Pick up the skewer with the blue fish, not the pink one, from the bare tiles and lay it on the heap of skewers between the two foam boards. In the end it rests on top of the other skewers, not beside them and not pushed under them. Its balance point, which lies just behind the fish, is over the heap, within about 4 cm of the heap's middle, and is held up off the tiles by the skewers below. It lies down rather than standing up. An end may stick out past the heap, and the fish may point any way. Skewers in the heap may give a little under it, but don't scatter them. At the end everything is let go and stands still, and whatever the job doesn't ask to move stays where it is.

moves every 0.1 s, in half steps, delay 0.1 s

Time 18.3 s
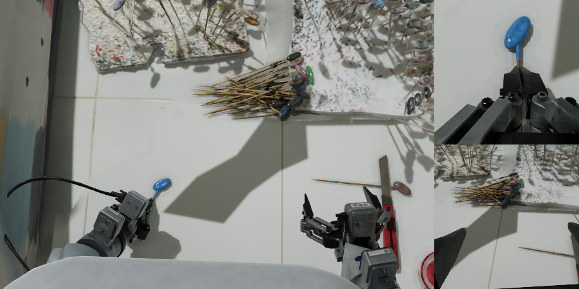C573 R553737303490558581599499513102e577661158 L469797308533577555586500448003e436689191

hold
hold
hold
hold
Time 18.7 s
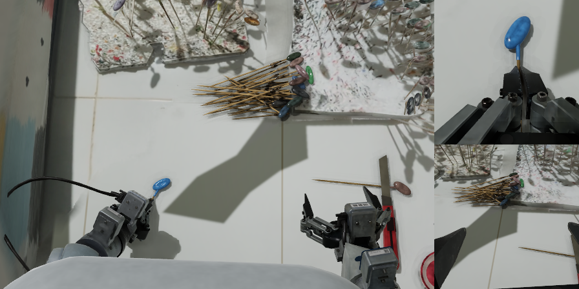C573 R553737303490558581599499513102e577661158 L468797309533576555586500449003e437689191

hold
L509480509e510500497
L530434528e531500492
L542390547e551498487
L533390552508500497498e543498490
L510440531506498497498e520498495
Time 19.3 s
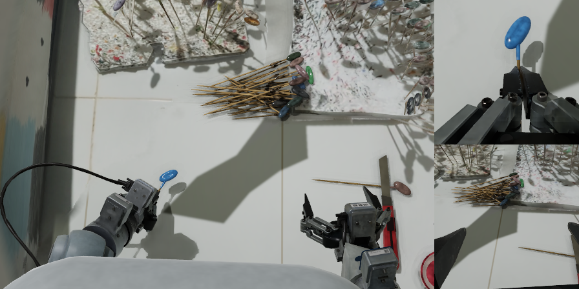C573 R553737303490558581599499513102e577661158 L473785312533578554586500448003e441689190

L503480510
L504492503
L505492505
L505492505
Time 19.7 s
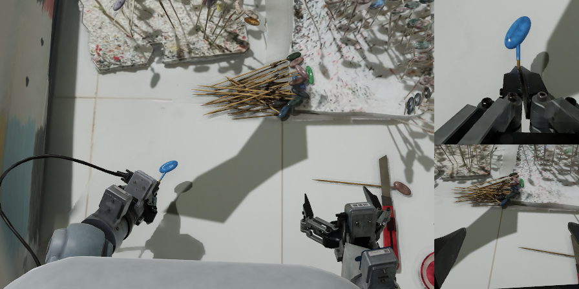C573 R553737303490558581599499513102e577661158 L473781314532577555586500449003e443689189

L505492505
L505494505
L502496504
L500496502
hold
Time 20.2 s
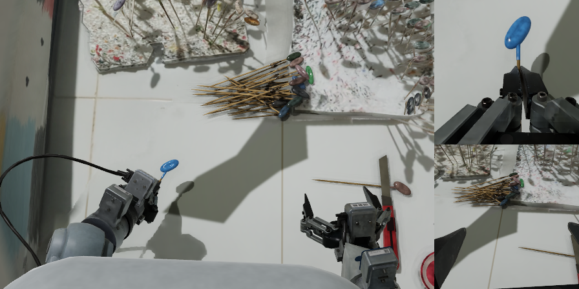C573 R553737303490558581599499513102e577661158 L474780315533577555586500449003e444689189

hold
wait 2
L511502511e501504508
L543508535501500494498e502516534
L585514568502498488498e506532566
